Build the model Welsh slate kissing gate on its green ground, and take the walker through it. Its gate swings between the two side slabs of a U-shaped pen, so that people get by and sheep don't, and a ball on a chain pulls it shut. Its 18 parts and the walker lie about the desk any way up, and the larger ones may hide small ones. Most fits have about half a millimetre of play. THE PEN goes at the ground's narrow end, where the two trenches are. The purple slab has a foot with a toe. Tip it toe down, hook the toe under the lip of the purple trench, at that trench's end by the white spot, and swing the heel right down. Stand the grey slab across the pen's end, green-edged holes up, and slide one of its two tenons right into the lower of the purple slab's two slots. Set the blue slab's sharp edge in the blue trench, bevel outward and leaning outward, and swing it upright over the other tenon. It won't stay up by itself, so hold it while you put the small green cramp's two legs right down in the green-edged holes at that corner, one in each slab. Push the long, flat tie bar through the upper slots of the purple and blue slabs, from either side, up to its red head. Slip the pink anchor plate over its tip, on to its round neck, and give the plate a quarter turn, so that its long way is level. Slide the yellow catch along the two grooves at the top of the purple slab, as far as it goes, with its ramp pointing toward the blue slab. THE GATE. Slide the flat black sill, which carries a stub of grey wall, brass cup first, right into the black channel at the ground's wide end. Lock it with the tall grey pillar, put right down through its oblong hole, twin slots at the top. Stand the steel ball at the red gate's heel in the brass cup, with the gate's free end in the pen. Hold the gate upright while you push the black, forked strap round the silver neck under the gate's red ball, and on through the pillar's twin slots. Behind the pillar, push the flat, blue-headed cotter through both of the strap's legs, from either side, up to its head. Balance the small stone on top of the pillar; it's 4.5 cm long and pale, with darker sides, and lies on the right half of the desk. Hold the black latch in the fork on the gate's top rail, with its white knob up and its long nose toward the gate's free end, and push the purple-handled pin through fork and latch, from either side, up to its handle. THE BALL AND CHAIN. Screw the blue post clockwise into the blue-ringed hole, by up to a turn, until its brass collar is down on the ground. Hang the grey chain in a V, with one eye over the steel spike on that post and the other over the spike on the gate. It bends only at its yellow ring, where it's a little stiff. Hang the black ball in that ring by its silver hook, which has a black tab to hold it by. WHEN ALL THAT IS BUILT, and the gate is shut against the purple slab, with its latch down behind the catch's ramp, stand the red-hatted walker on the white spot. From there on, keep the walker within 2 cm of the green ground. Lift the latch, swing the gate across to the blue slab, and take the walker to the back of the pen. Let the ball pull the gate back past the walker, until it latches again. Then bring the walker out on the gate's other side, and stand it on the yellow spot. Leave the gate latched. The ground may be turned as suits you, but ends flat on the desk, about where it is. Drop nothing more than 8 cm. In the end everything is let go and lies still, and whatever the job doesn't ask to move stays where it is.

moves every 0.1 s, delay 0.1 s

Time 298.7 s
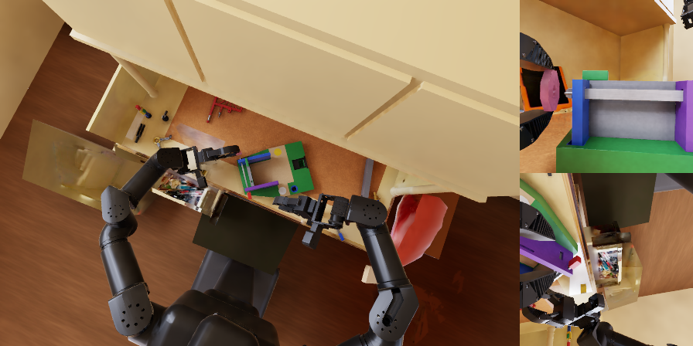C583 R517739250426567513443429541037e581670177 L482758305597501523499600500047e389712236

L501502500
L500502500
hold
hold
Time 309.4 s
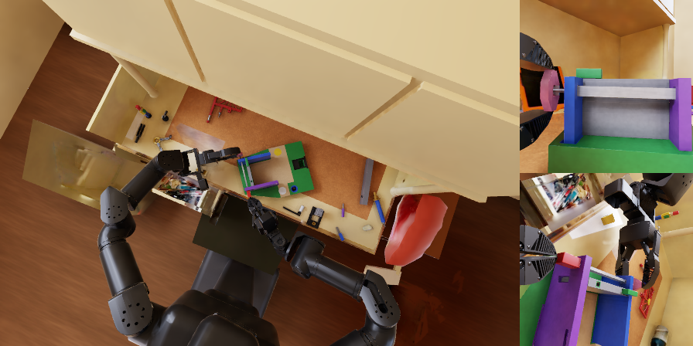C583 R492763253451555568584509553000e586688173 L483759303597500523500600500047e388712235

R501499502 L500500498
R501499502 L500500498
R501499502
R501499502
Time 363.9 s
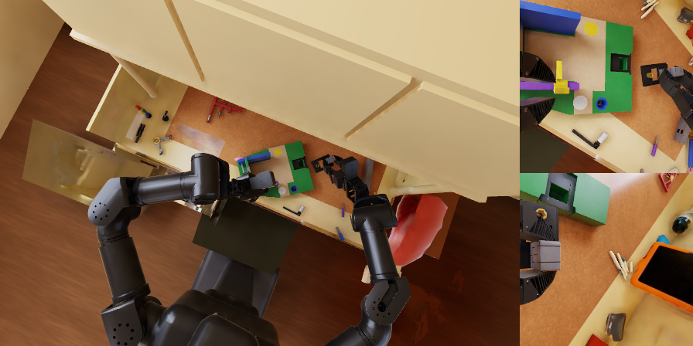C583 R574765295474571566593499537032e582687177 L507744267548587511523499403018e403682246

R500506506499505500490
R500506506500505500490
R500506504500504500490
R500506503499503500490
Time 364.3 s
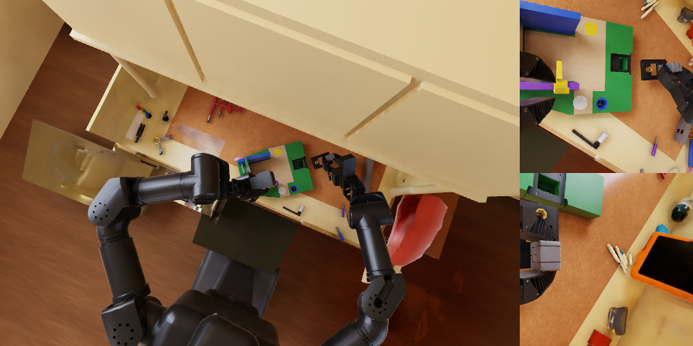C583 R574767298478571568595500531032e580688179 L507744267548587511523499403018e403682246

R501504504499503500490
R501503503
R500504501500502499490
R498504500
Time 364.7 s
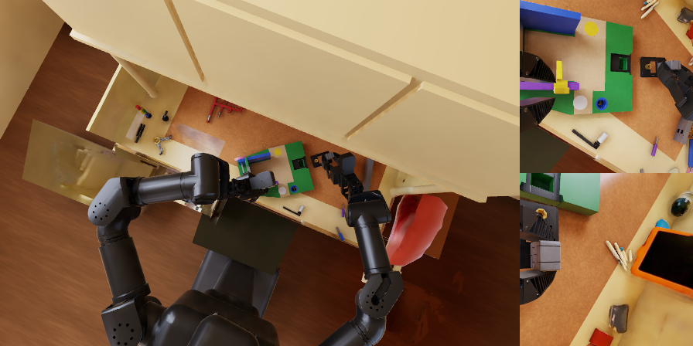C583 R574767299481571568596499527032e579689180 L507744267548587511523499403018e403682246

R495505499
R497504499499501500490
R497504499
R496504500
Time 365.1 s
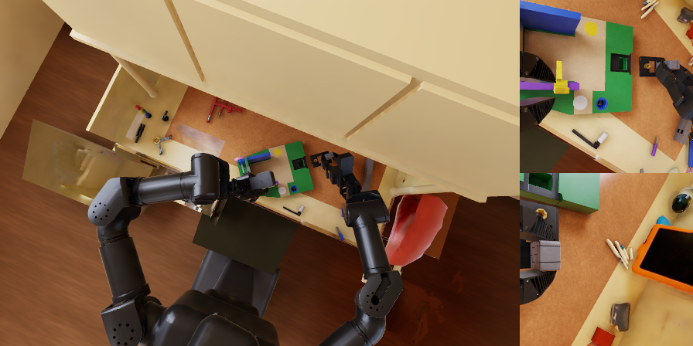C583 R574768300482571568597499526032e579689181 L507744267548587511523499403018e403682246

R496504500500501500490
R497504500
R496503500
R498503500500501500490
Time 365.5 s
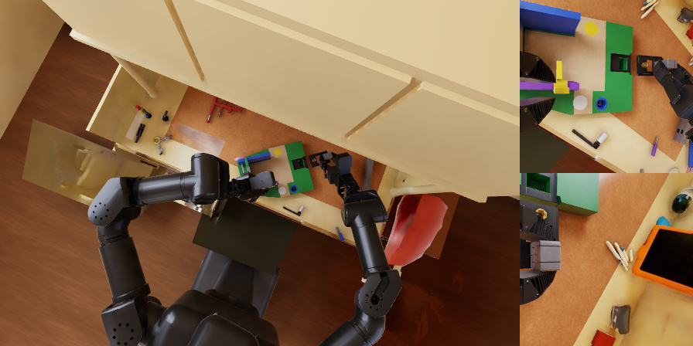C583 R572769300483571568597499525032e579690181 L507744267548587511523499403018e403682246

R497504500
R496504499
R497504500499501500490
R497503500
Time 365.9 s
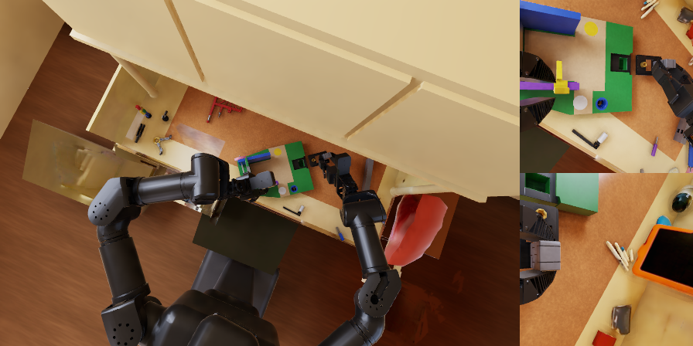C583 R572769300484571569597499524032e579690181 L507744267548587511523499403018e403682246

R498503500
R500503499
R500503499
R500502499
R500502499
hold
Re501505498
Re501505498
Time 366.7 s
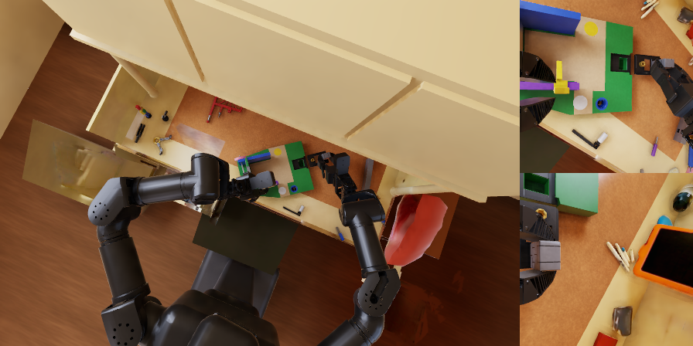C583 R571770300484571568597499524032e578690181 L507744267548587511523499403018e403682246

hold
R503500500
R502499500
hold
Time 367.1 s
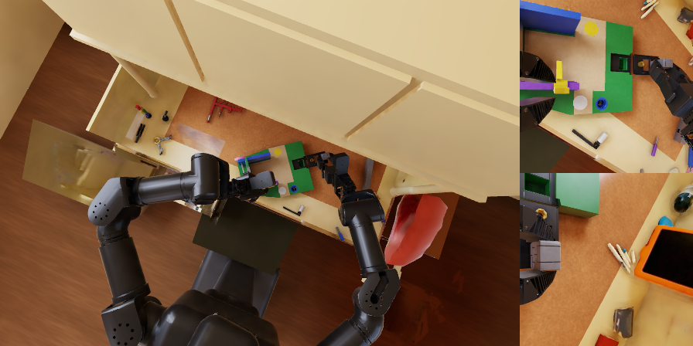C583 R571770300484571568597500523032e578691181 L507744267548587511523499403018e403682246

hold
hold
hold
hold
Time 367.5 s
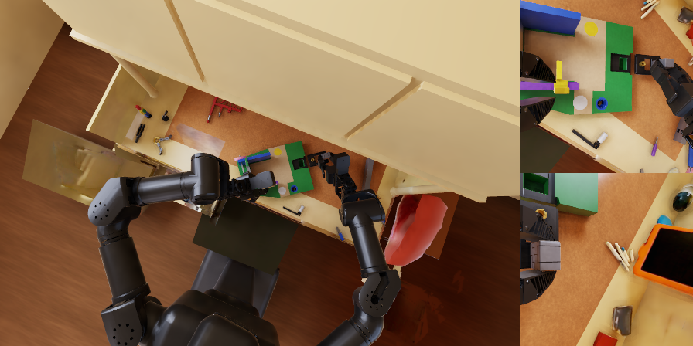C583 R571770300484571568597499523032e579691181 L507744267548587511523499403018e403682246

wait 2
R500501499500501501490
R500502498
R498502498
R497501500
R497500500
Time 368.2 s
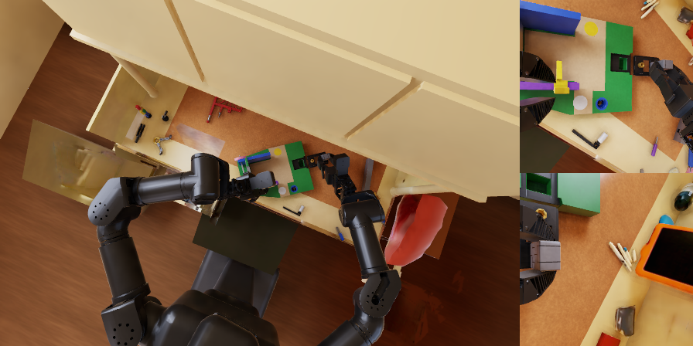C583 R571771299484571568597500523032e579692180 L507744267548587511523499403018e403682246

R497500500
R496500500
R497500500
R497500500
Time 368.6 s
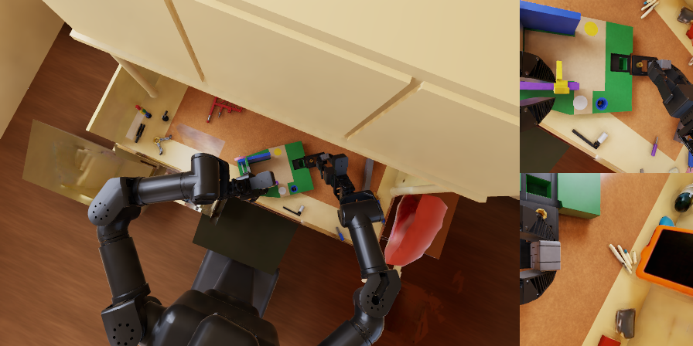C583 R570771299484571568597500523032e579692180 L507744267548587511523499403018e403682246

R497500500
R497499500
R496500500
R496500500
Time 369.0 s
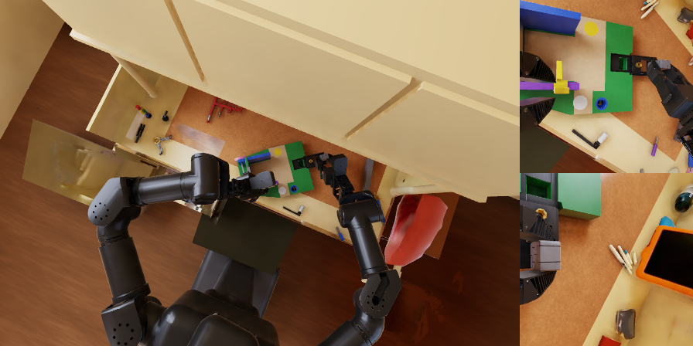C583 R569771299485571568597500522032e579692180 L507744267548587511523499403018e403682246

R496500500
R496500500
R496500500
R496500500
R496500500
R496500500
R497500500
R497500500
R497500500
R497500500
R497500500
R497500500
R497500500
R497500500
R497500500
R497501500
R497501500
R497502500
R497502500
R497502500
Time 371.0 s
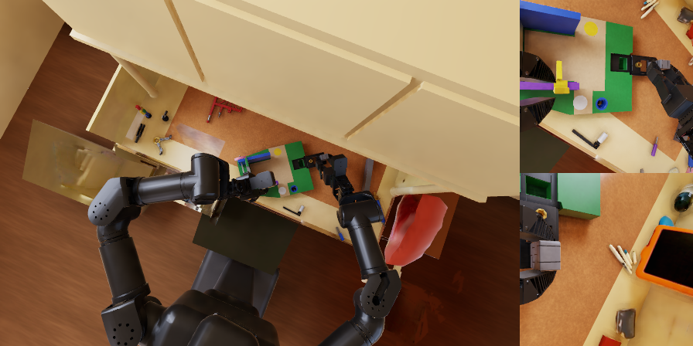C583 R569771299485571569598500522032e579692180 L507744267548587511523499403018e403682246

R498502500
R498502500
R497502500
R497502500
R498502500
R497502500
R497502500
R498502500
R498502500
R497502500
R497502500
R498502500
R498502500
R497501500
R497500500
R497500500
R497499500
R497499499
R497498499
R497498499
R498498500
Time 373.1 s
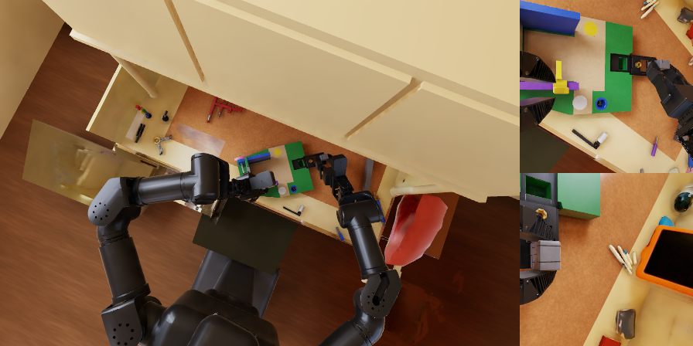C583 R569771299485571569598500522032e579692180 L507744267548587511523499403018e403682246

R498497500
R498497500
R498497500
R498498500
R498498500
R498498500
R499498500
R499498500
R499498500
R499498500
R499498500
R499498500
R499498500
R498498500
R499498500
R498499500500500501490
R498500500
R498500500499500501490
R497501500
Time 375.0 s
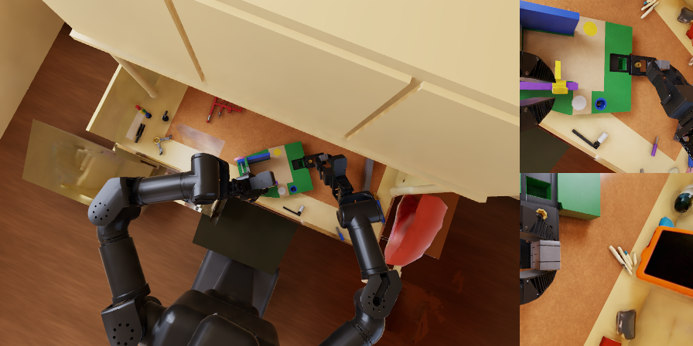C583 R569771298485571568598500522032e580692179 L507744267548587511523499403018e403682246

R497501500499499501490
R497501500
R497501500
R497501500
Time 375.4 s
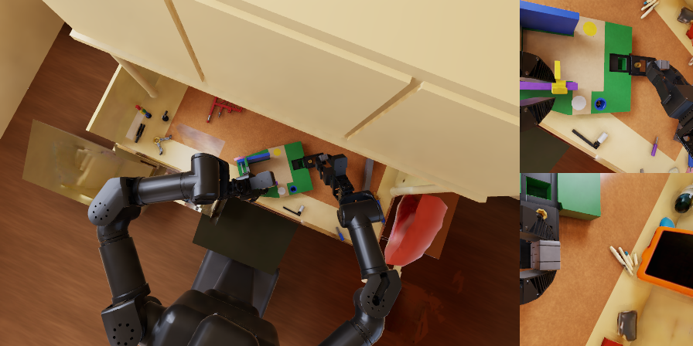C583 R569771298484572568598501522032e579692180 L507744267548587511523499403018e403682246

R497501500
R498501500
R497501500
R497501500
R498501500
R497501500
R497501500
R497501500
R497501500
R498501500
R497501500
R498501500
R500501500
R501500500
R501500501
R502500501
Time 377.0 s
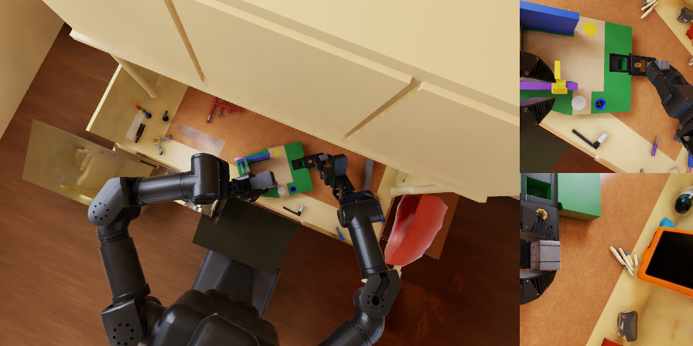C583 R569771298483572568597502522032e579692180 L507744267548587511523499403018e403682246

R503500501
R502500500
R502500500
R502500500
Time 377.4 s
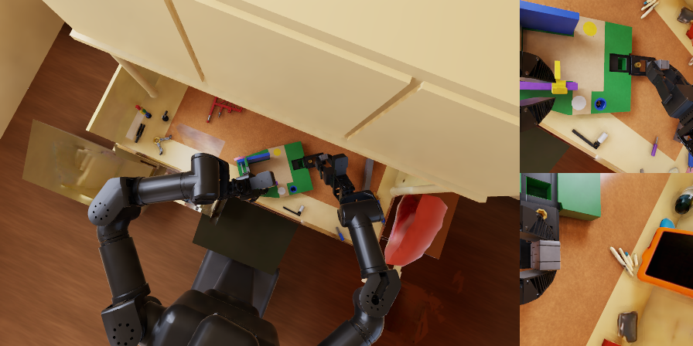C583 R569771298483572567597502523032e579692180 L507744267548587511523499403018e403682246

R502500500
R502500500
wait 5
R501500500
R500499500
R499499499
R498499499
R497500499
R497500499
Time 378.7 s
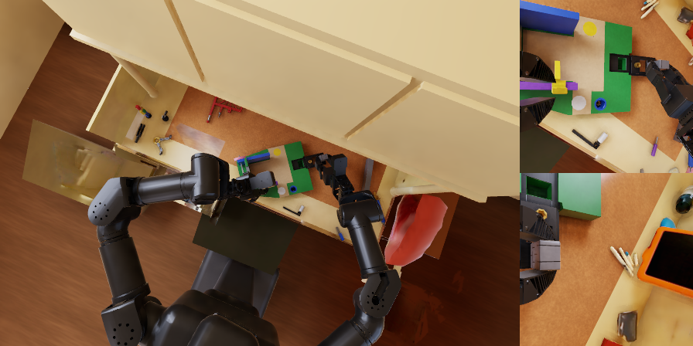C583 R569771298484572568597501523032e579692180 L507744267548587511523499403018e403682246

R497500499
R497500499
R497500499
R497500499
R497500500
R497500500
R497500500
R497500500
R497500500
R497500500
R497500500
R497500500
R497500500
R497500500
R497500499
R498500499
R498500498
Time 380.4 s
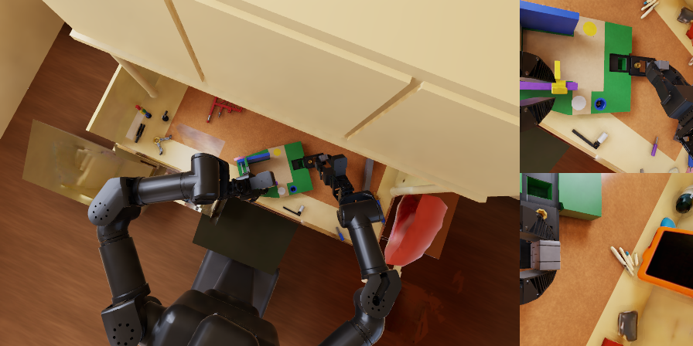C583 R569771298484572568597501522032e579692180 L507744267548587511523499403018e403682246

R498500499
R497500500
R497500500
R497500500
R498500500
R498500500
R497500500
R497500500
R498500500
R498500500
R497500500
R497500500
R498500500
R497500501
R497500501
R497500502
R497500502
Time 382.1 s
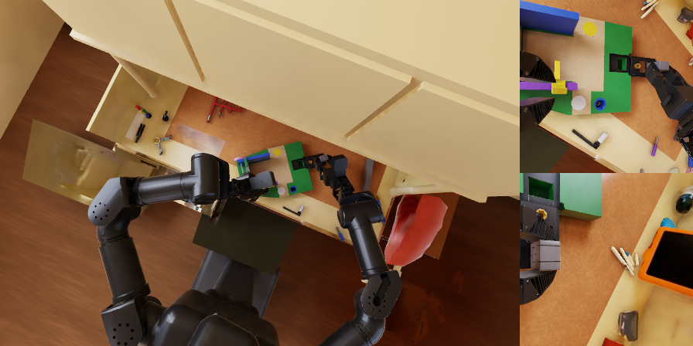C583 R569771298484572568597501522032e580692179 L507744267548587511523499403018e403682246

R497499503
R497499503
R497499503
R497499502
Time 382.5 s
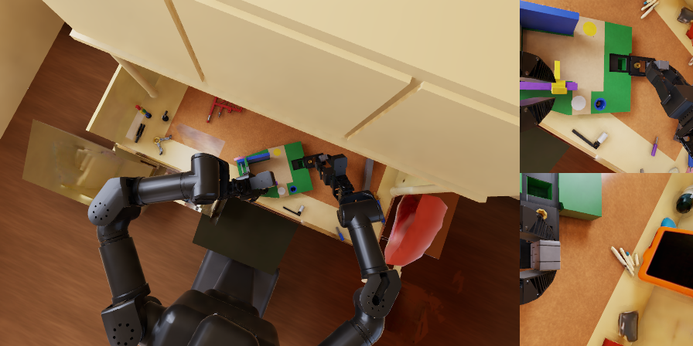C583 R569771298484572567597501522032e579692180 L507744267548587511523499403018e403682246

R497499502
R497499502
R497499501
R497499501
R497499501
R497499501
R497499501
R497499501
R497499501
R497499501
R497499501
R498499501
R499499502
R500499502
R501499502
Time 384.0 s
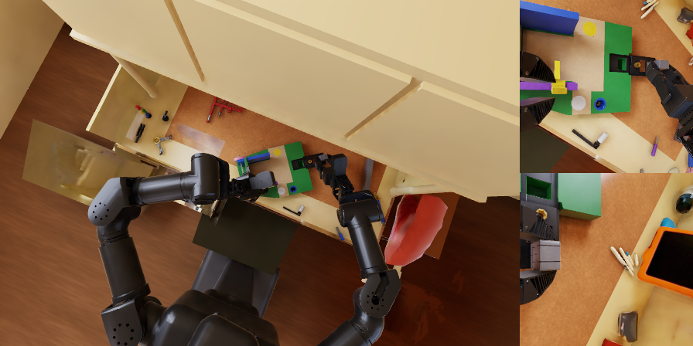C583 R569771298483572567597501522032e579692180 L507744267548587511523499403018e403682246

R502499502
R502499501
R502499501
R502499501
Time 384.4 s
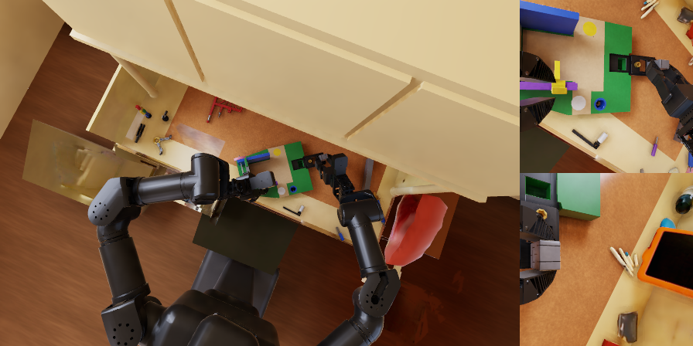C583 R569771299483572567597502523032e579692180 L507744267548587511523499403018e403682246

R502499501
R502499501
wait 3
R502499499
R502499498
R502499498
R501500498
R503500499
R504500499
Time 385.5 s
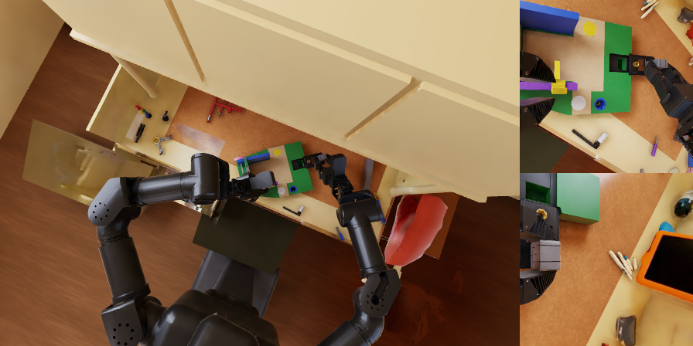C583 R567771299482572567597502524032e579692180 L507744267548587511523499403018e403682246

R504500498
R503500498
R504500498
R505500499
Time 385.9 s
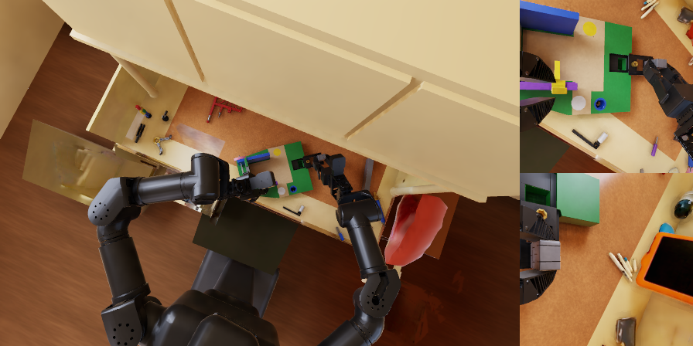C583 R566771298482572567597502524032e579692180 L507744267548587511523499403018e403682246

R506500499
R506500499
R506500499
R506500499
R505500499
R503500499
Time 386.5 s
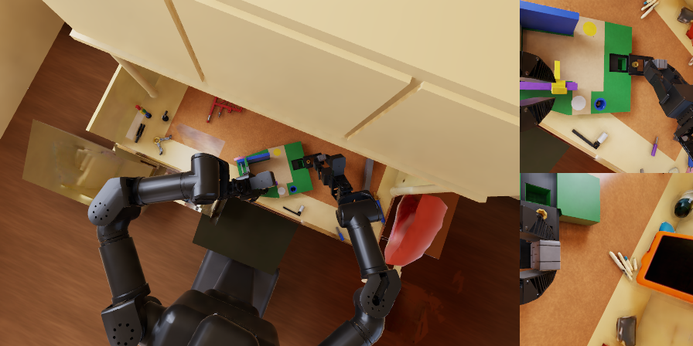C583 R567771298482572567597502523032e579692180 L507744267548587511523499403018e403682246

hold
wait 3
R499501500
R498501500
R497501500
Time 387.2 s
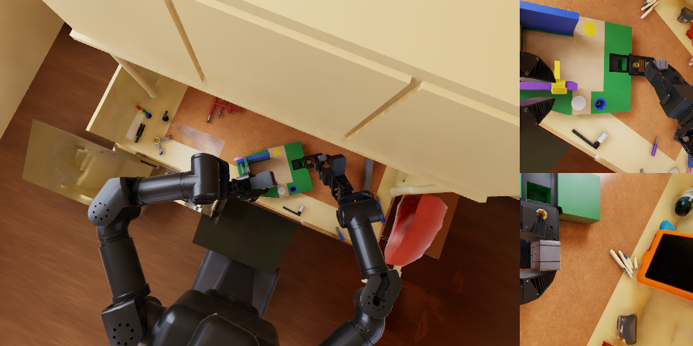C583 R567771298483572567597502523032e579691180 L507744267548587511523499403018e403682246

R497501499
R496501499
R496502499
R496502499
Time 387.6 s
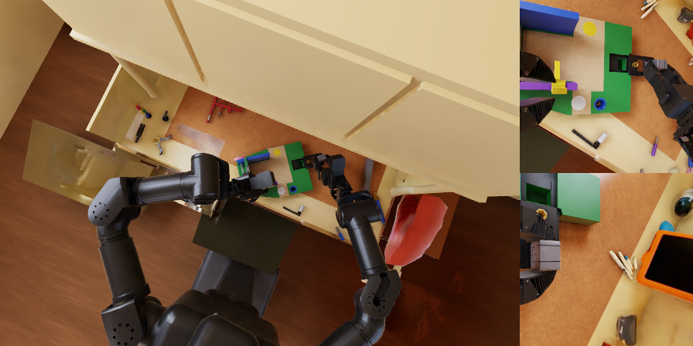C583 R567771298483572568597501523032e579691180 L507744267548587511523499403018e403682246

R495502498
R496502498
R496502499
R496502499
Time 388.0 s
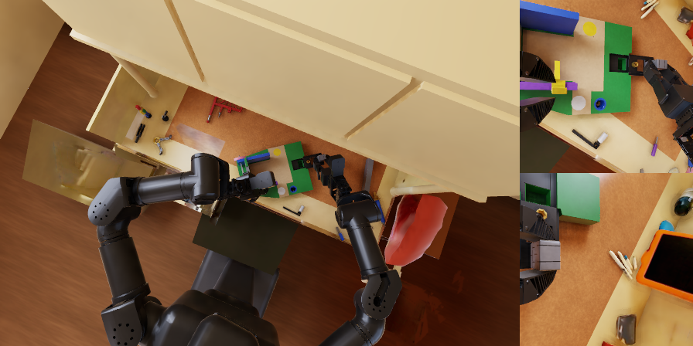C583 R566771298484572568597501522032e580691179 L507744267548587511523499403018e403682246

R496502499
R496502499
R496502499
R497502499
R497502499
R497502499
R497502499
R497502499
R497502499
R497502499
R497502499
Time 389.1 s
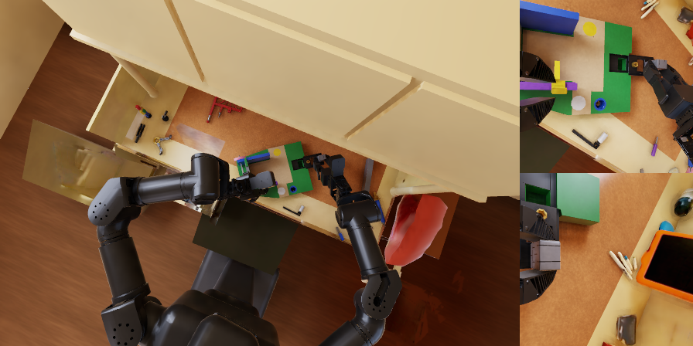C583 R566771298483572568597502523032e580691179 L507744267548587511523499403018e403682246

R503500500
R503500500
R502500500
R502500500
R502500500
R502500500
R502500500
R502500500
R502500500
hold
R498501499
R493501498
R489501497
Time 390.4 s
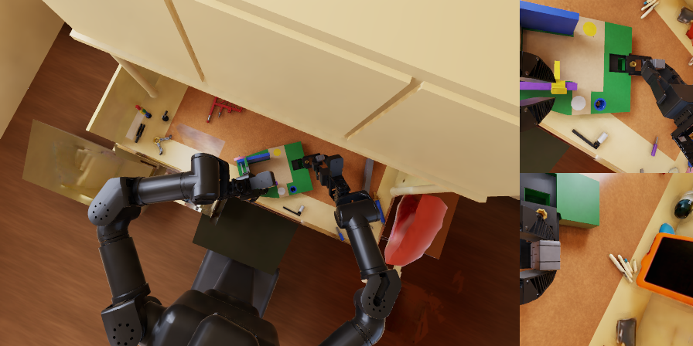C583 R565771298484572568597501523032e580691179 L507744267548587511523499403018e403682246

R487501496
R487502496
R489502497
R489502497
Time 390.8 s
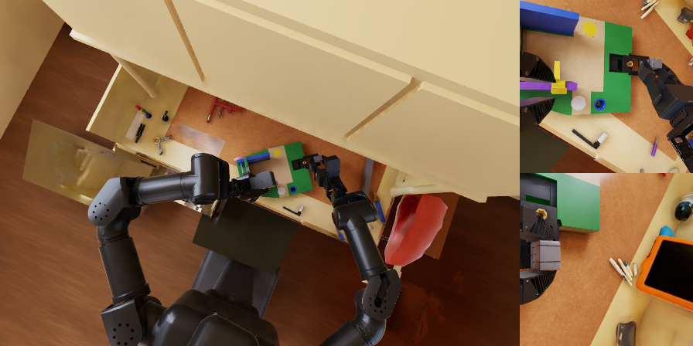C583 R563771297484572568597500522032e580691179 L507744267548587511523499403018e403682246

R488502497
R488502497
R489502497
R490502497
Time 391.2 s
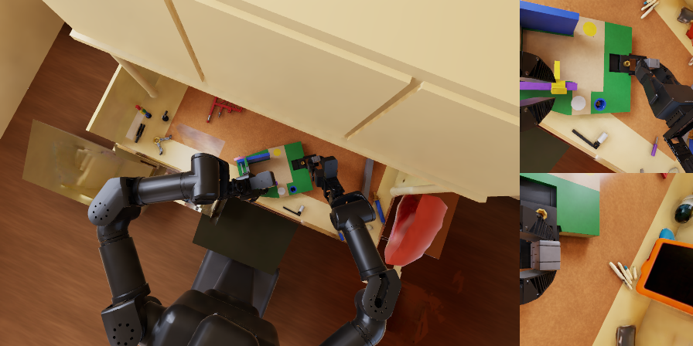C583 R560771297485572568598500522032e580691179 L507744267548587511523499403018e403682246

R491502497
R491502497
R491502497
R491502497
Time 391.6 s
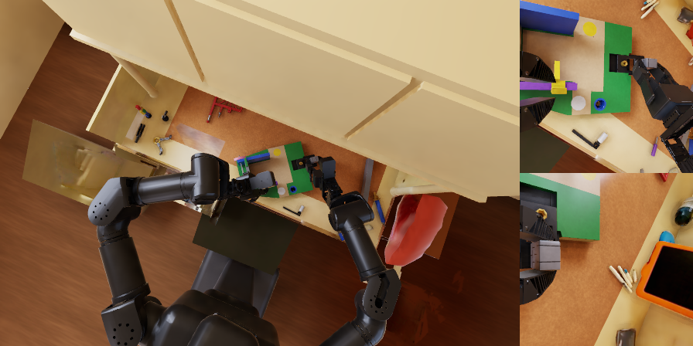C583 R558771296484572568597500522032e580691179 L507744267548587511523499403018e403682246

R491502497
R492502497
R492502497
R493502497
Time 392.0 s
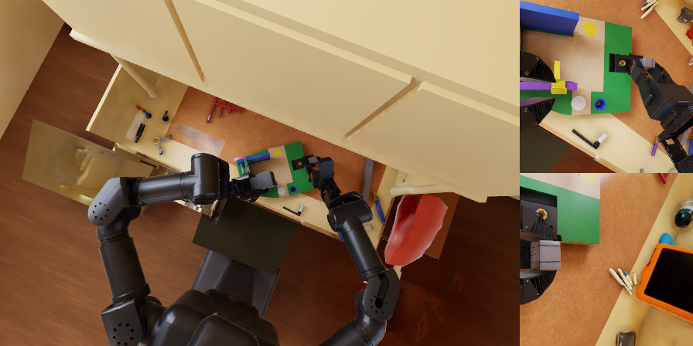C583 R557771296485572568597500522032e580691179 L507744267548587511523499403018e403682246

R492502497
R492502497
R492503497
R492503497
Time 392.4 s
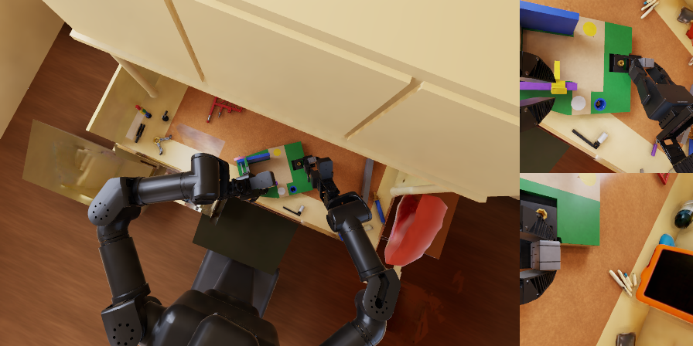C583 R556771296485572568597500522032e580691178 L507744267548587511523499403018e403682246

R492502497
R491502497
R492503497
R492503497
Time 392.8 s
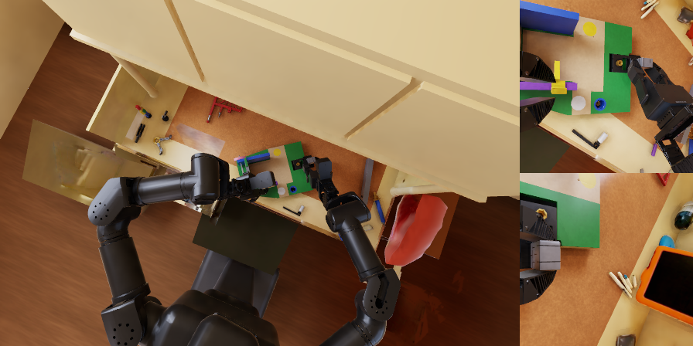C583 R555771295485572568597500522032e581691178 L507744267548587511523499403018e403682246

R493503497
R494503497
R495503498
R495503498
R495502498
R495502498
R495502498
R496502498
R496502498
R496502498
R496502498
R496502498
R496502498
R496502498
R497503498
R498503498
R498503498
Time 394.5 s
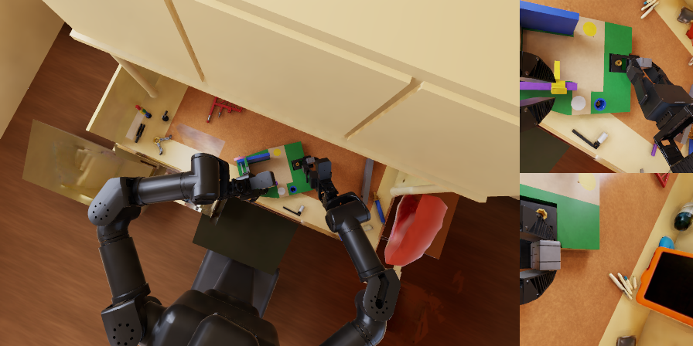C583 R555771295484571568597501522032e581692178 L507744267548587511523499403018e403682246

R497503499
R497504499
R497505499
R497505499
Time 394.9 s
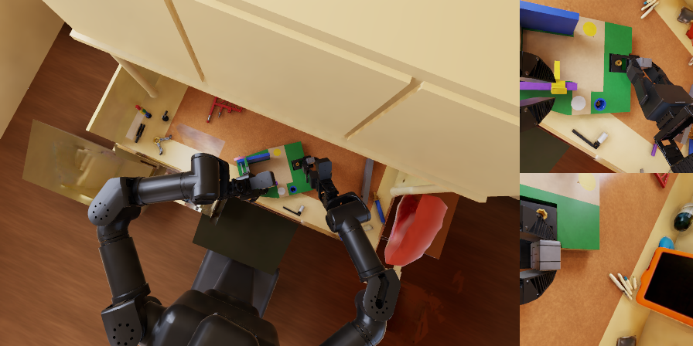C583 R555771295484571568597501522032e581692178 L507744267548587511523499403018e403682246

R497505499
R497505499
R497505499
R497505499
R497505498
R497505498
R498505499
R498505498
R497505498
R498505498
R498505498
R498505498
R497505498
R497504498
R498504498
R498503498
R498502498
R498502498
R498502498
R498501498
R498500498
R498500498
R498499498
R498499498
R498500498
R498500499
